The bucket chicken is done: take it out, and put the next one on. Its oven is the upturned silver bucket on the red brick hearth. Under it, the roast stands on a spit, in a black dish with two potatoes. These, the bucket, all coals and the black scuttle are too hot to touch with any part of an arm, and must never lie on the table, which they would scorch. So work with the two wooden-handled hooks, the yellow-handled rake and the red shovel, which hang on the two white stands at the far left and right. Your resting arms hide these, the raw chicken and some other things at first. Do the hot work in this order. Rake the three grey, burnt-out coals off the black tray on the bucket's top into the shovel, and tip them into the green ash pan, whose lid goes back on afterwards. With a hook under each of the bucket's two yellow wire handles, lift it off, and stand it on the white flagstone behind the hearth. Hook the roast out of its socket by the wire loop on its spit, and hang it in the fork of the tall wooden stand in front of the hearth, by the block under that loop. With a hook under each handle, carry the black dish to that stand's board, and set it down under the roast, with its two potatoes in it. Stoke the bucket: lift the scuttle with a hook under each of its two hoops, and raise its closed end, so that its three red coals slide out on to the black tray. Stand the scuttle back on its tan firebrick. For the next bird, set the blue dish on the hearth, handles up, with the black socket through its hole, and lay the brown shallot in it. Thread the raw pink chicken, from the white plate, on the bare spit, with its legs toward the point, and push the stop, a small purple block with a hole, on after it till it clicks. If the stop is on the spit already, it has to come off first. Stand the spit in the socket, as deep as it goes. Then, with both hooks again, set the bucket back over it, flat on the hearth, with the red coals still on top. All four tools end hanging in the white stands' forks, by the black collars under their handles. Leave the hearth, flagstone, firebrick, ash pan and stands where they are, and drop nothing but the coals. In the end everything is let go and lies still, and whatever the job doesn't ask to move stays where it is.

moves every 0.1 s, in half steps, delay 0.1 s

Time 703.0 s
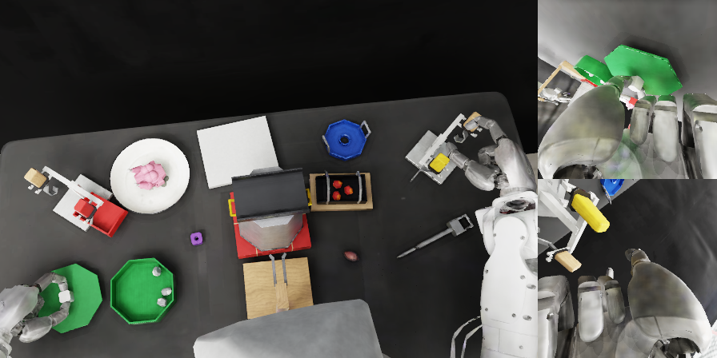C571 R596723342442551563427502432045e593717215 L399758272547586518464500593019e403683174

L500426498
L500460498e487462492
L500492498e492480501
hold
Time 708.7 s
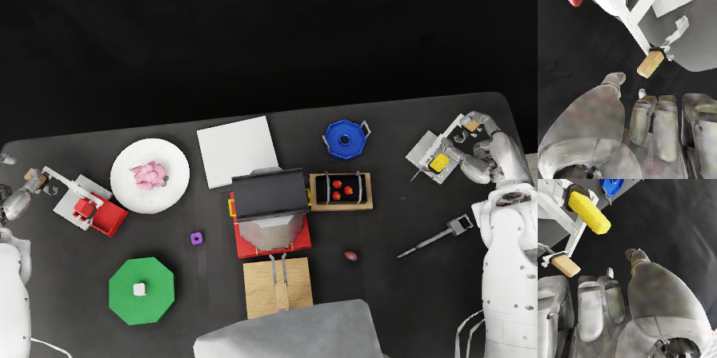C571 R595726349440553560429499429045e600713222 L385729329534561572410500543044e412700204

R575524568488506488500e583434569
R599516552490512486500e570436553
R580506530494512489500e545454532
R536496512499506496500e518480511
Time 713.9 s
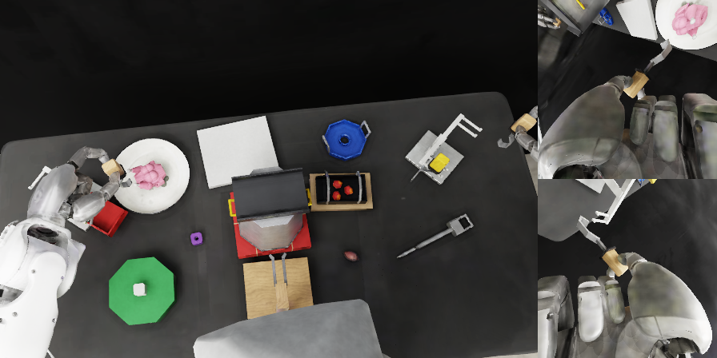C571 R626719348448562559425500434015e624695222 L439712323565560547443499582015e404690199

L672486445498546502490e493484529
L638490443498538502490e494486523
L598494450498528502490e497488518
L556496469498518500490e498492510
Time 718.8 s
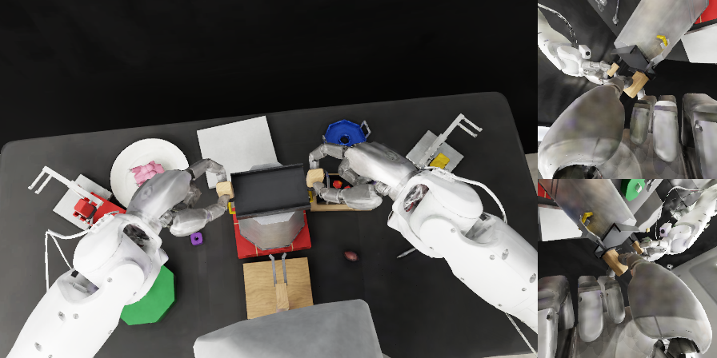C571 R524699317422562499504503400015e625687239 L484699310577561518476501597015e404688211

R504422501 L496420501
R502422500501500504490 L498422500503500496490
R502422500 L498422500503500496490
R504422501499500504490 L498422500501502496490e489468518
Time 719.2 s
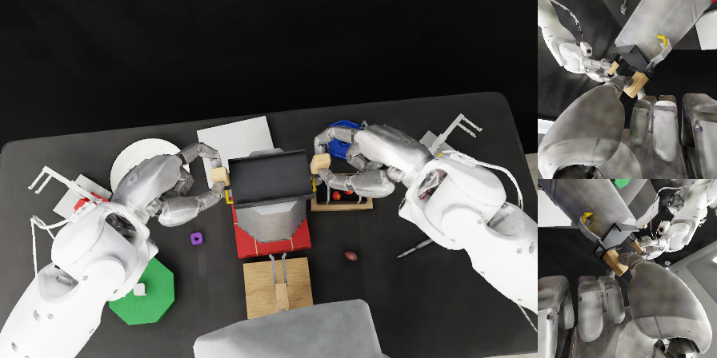C571 R525683317420560499504502400015e625683242 L484683310579559519476501597015e403684214

R504420501 L498420502501502496490e488462520
R496428513501498504490 L489426514503498496490
R489434529501496504490e484478546 L484434524503496496490
R487460530e487476540 L486460524
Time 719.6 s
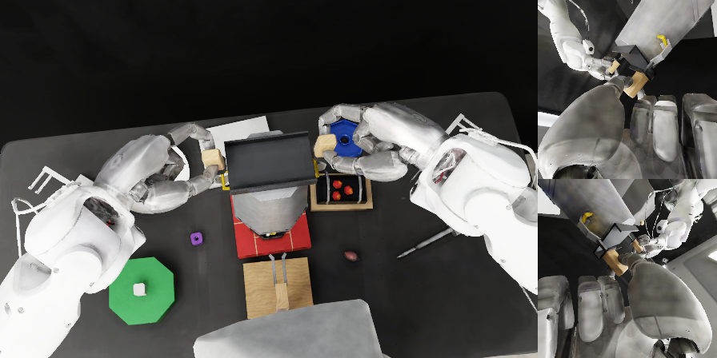C571 R524668319418558497505502400015e624681247 L482667312580556520475501597015e401678218

R489478527502498500490 L490484523500498500490e494472511
R488492524 L490494523e491470506
R488492520502496500490 L489490518500496498490
R488496520 L491496517
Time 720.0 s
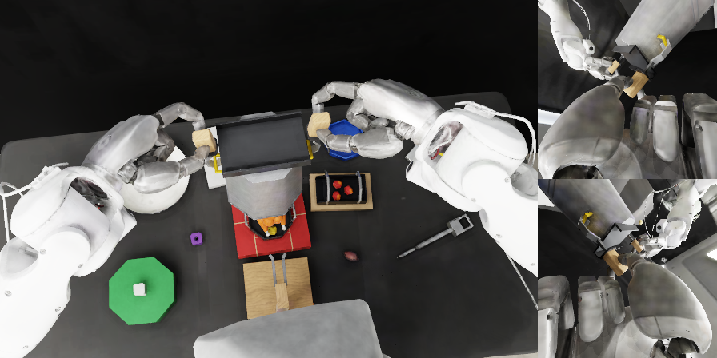C571 R522664324418557496506502400015e620678254 L480663316580556521474502596015e401674221

R488498524e493484519 L490498521
R488498524500498500490e492482521 L490498521502498500490e495480505
R490494521 L493498517e493476503
R488500520500496502490 L489496518502498500490
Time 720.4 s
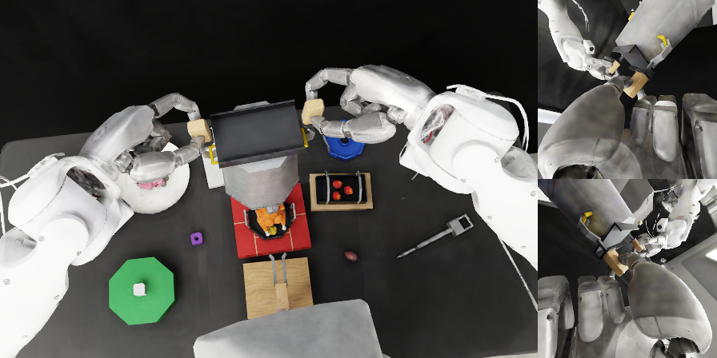C571 R520664329418558495508502400015e618677258 L478663320580556522472502596015e401672223

R488500524 L488500520500498500490
R488500524502496500490 L490502521500496500490
R488500520e489488516 L491502517
R489504518e491488515 L491506517e497482504
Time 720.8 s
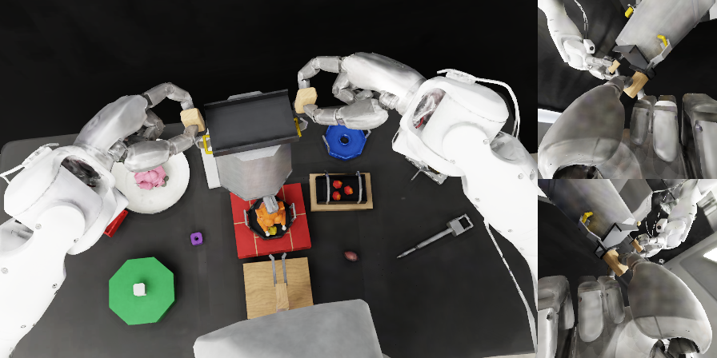C571 R517664334418557493510502401015e614677261 L475663324579556524470502595015e401671224

R490506523500498500490 L493508519500498500490e497480506
R488510522 L490506521
R489508518 L493508517
R489512516500498498490 L493512515500498502490
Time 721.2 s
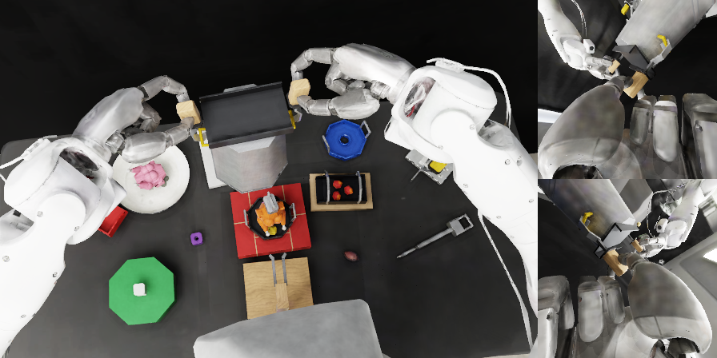C571 R515666338419557492511502401015e611676264 L474665328579556525468502595015e401669225

R491516517 L493516515
R491518517502498498490 L493520515
R491516515 L496518513e498490502
R492516513500498500490 L496518511500498500490e498488502
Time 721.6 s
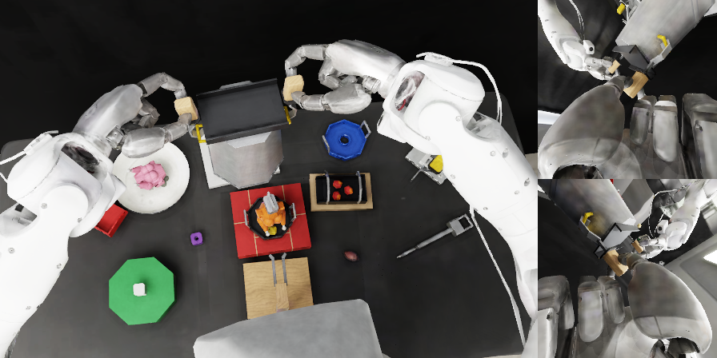C571 R513670342419558491513503401015e608677266 L472669331578557526468502595015e402670226

R492518513 L494514513
R489520514500498498490 L494520513500498502490
R492516513 L496516511
R492516513502498498490 L496518511
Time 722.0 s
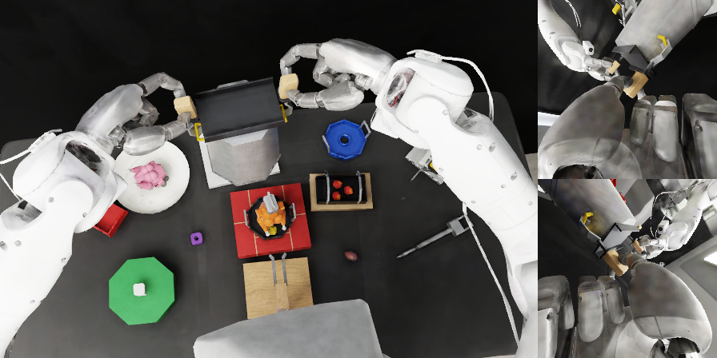C571 R511674345420559490514502401015e606677268 L471673334577558527466502594015e402669227

R491520515 L496522513500498500490
R491522515 L493522515
R492518513500498500490 L496516511
R492516513 L496518511500498502490
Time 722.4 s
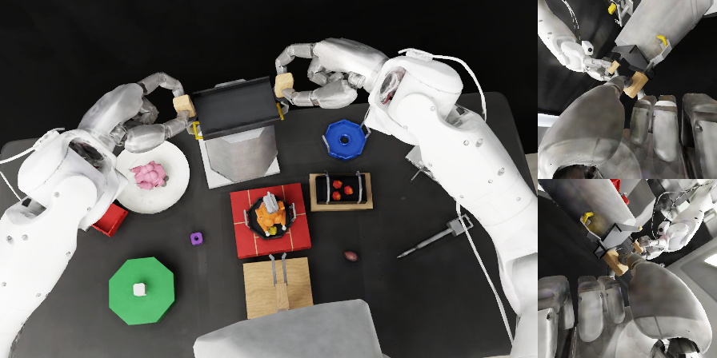C571 R510678348420560490515503401015e603678269 L470677337577558527465502594015e403670228

R491518515500498498490 L496520513e501494506
R491522515 L496522513e501494506
R492516511 L496514511502498500490
R492516513502498498490 L496518511
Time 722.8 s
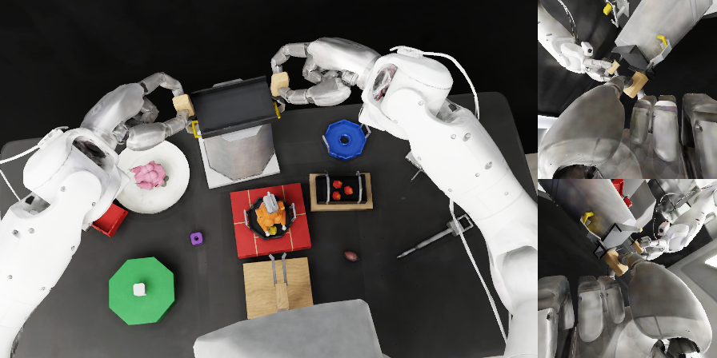C571 R508682350421560489516502401015e600678270 L469681339576559528464502593015e403670229

R491518515 L494520513500498502490
R489520514 L494522513
R492518513500498500490 L496518511
R492518513 L496518511
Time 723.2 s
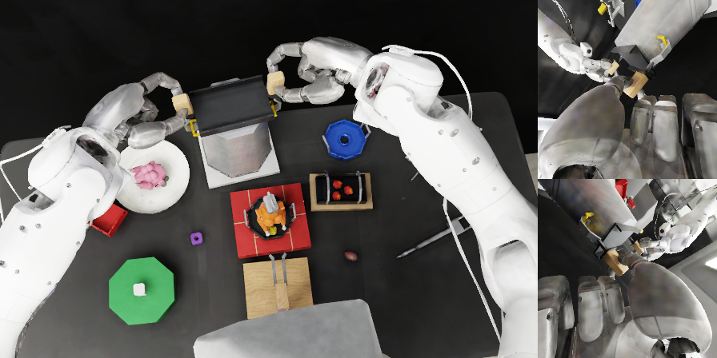C571 R507686353422561488517503402015e597678272 L468686342575560529463501593015e404671230

R491518515500498498490 L496520513500498502490
R489520514 L496522513
R492516513 L496518511
R492518511500498498490 L496518511
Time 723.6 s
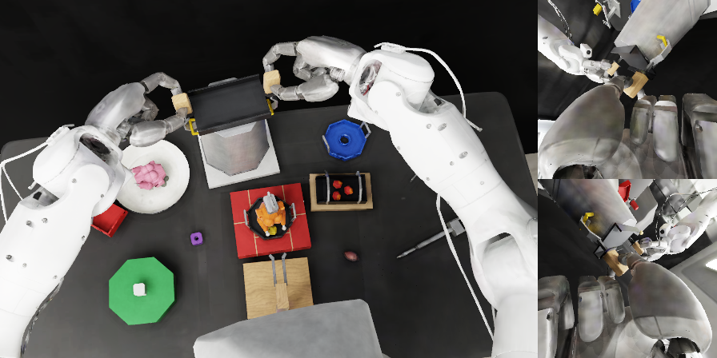C571 R505690356422562487518503402015e594678273 L466690344574560529462501593015e406672232

R492520511 L496522511500498500490
R492522513 L496524511
R494518511 L496520510
R495520507502498500490 L499520508500498502490
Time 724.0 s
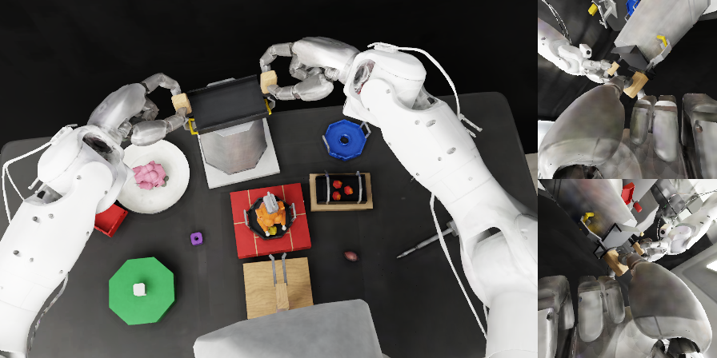C571 R504695359423562487519502402015e590678275 L465695347574561530461502592015e407673233

R495524507 L499524506
R495526507 L499528506
R495522505 L499522506
R498522502 L500522502
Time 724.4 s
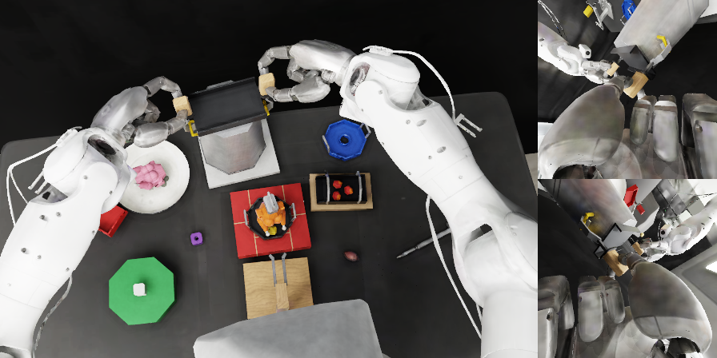C571 R503700360423562486520503402015e588679275 L465699348573561530460501592015e408675234

R498526500 L500526502
R498528502 L500530502
R498522502 L500522500
R498522500 L502522500
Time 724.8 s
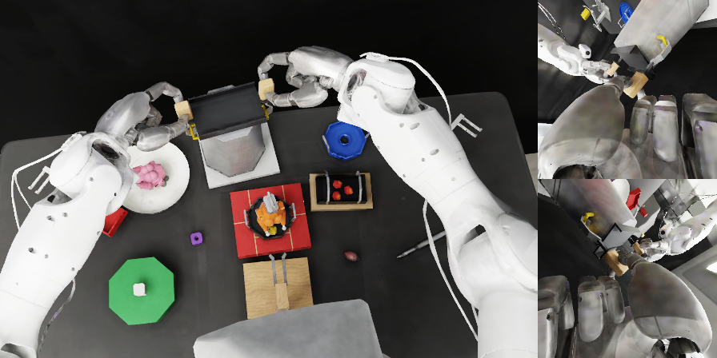C571 R503705361423562486520503402015e587680275 L465705348573561530460501592015e409676234

R498526500 L502526500
R498528500 L502528500
R498516500 L500516500
R500512500 L502512500
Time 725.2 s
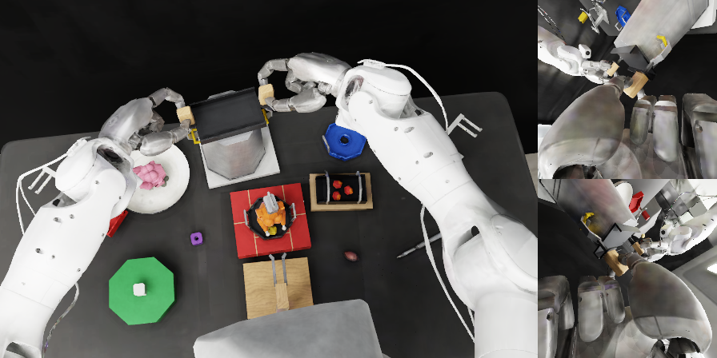C571 R503710361423562486520503402015e585681275 L465710348573561530460502592015e410678234

R500514500 L500514500
R508518501 L492518497
R517518505 L485518495
R519516505 L481518495
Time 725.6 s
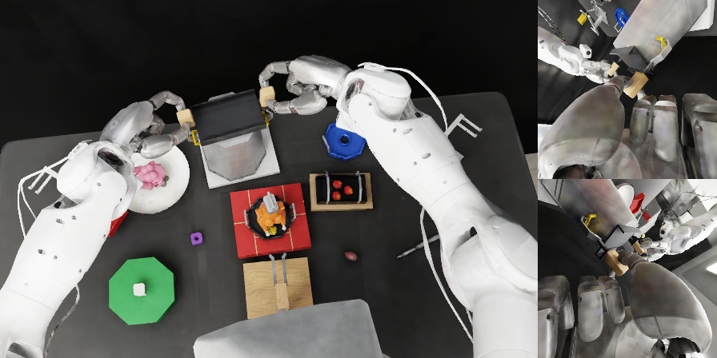C571 R504713361423562486520503402015e585682274 L464713348573561531461501592015e410678234

R531486509 L470486489
R542458514 L458458485
R538436480 L470438460
R526430444 L489430433
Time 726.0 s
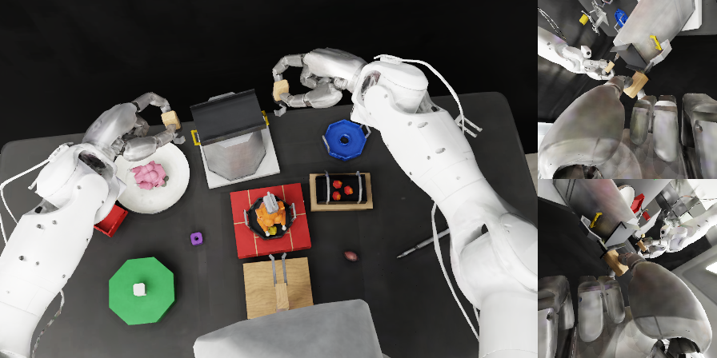C571 R510705361423562486520504402015e592680273 L458706343573561530461501592015e405675227

R526440423 L496434418
R523444415 L501440411
R517472450 L499468447
R508498489 L496494487
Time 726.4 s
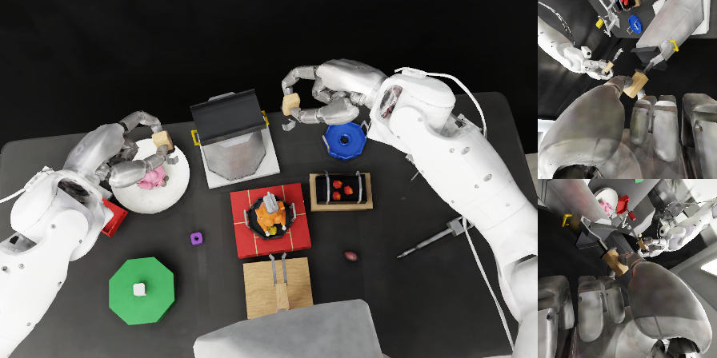C571 R514694347423562487520504402015e605681266 L458694328573561531461501592015e398670217

hold
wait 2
L510504500e501500504
L541506497502500502490e504496513
L579508490504500503490e506490525
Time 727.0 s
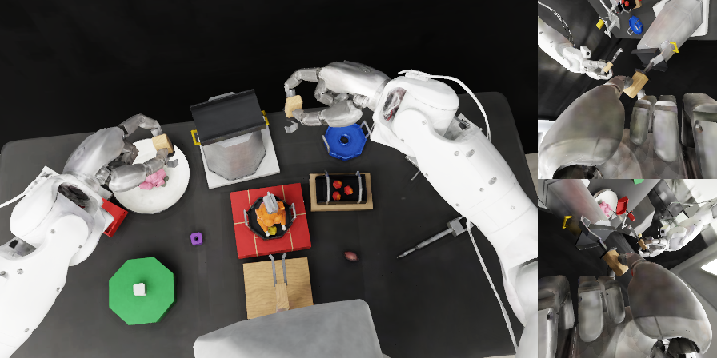C571 R515694346423562487520504402015e606681266 L460695327573561531460501592015e397669216

L603512478506500501490e508484534
L612514463e510480538
L608516450502498500490e511474541
L596518442498496500490e511470539
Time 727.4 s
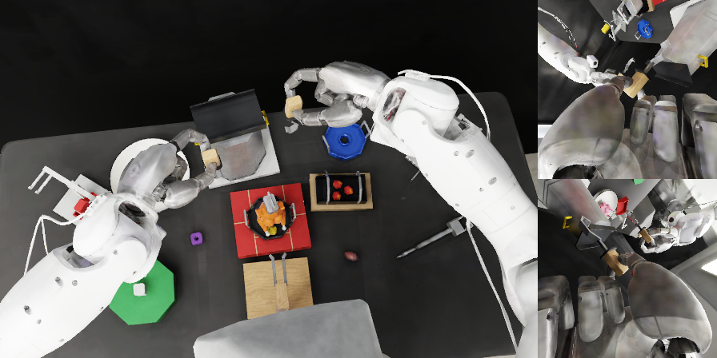C571 R515694346423562487520504402015e606681266 L484699320572561533459499591015e399665224

L574518440498496500490e512470535
L549514450498498500490e510474524
L526508468498498500490e505484515
L510502488e503494507
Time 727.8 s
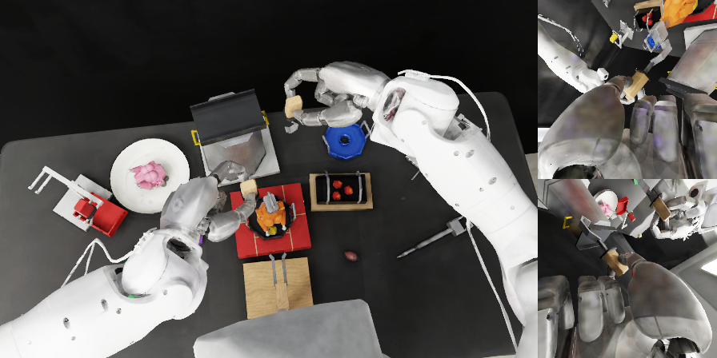C571 R515694346423562487520504402015e606681266 L495702310571561534457500590015e401660229

hold
hold
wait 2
L510502504
L521502508500498500490
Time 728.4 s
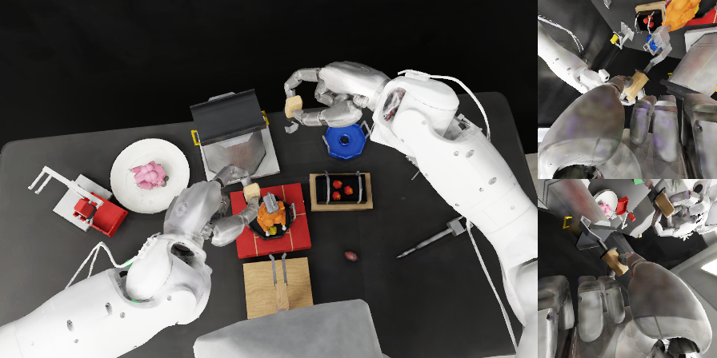C571 R515694346423562487520504402015e606681266 L496702309571562534457501590015e402659230

L525502508
L525502508
L525500510
L525498508
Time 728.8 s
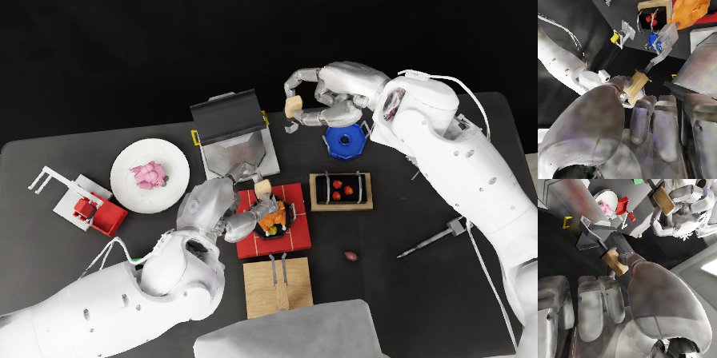C571 R515694346423562487520504402015e606681266 L501703311571561534456501590015e405657236

L515490505
L508482503
L502472502
L502462500e504456503
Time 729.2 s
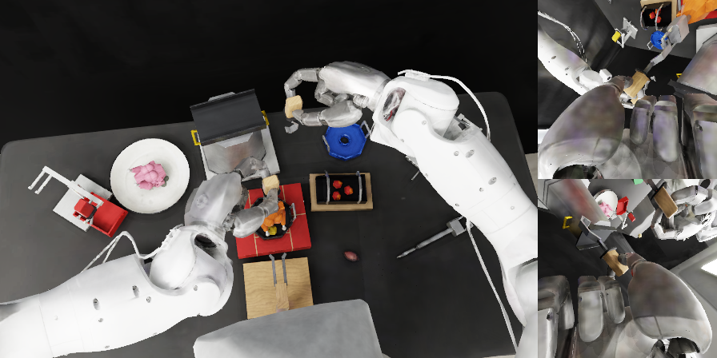C571 R515694346423562487520504402015e606681266 L504700312571561534456501590015e408652240

L500454500e502450498
L500446500
L501454492502510500490
L501460484500518500490
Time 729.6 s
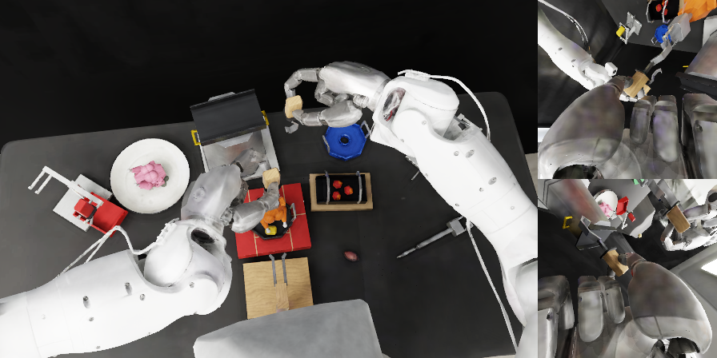C571 R515694346423562487520504402015e606681266 L504691312571562533457501590015e407643239

L502476478500522498490e488468476
L502490476500526498490e490470478
L502492476502526500490
L500494478500526500490
